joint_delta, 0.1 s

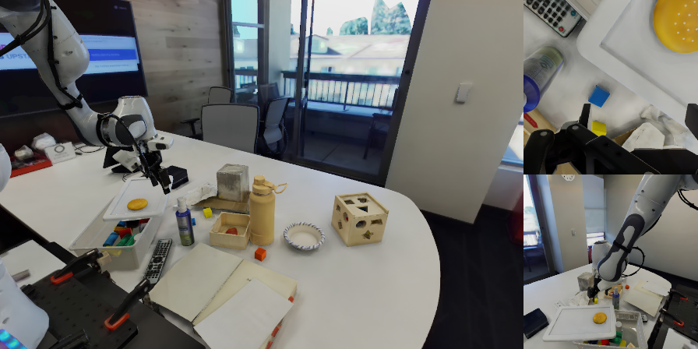R joints 41 32 -17 -125 12 160 28, 533 212 177, 9 -3 -100, 25 97 -1, 88. Camera -8 -532 643, 78 45 -44, 49 -87 -1

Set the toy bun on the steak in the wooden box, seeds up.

R597475490437485545582500
